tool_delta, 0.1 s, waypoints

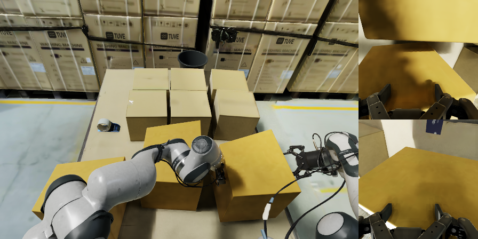R 561 904 598, -62 73 28, 9 42 -90, 89. L 250 903 554, 40 88 27, -9 -25 96, 89. Camera 1235, 4 72 69, 100 -5 0

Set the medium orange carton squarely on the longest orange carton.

R432482482499490500499 L448507453501494499500
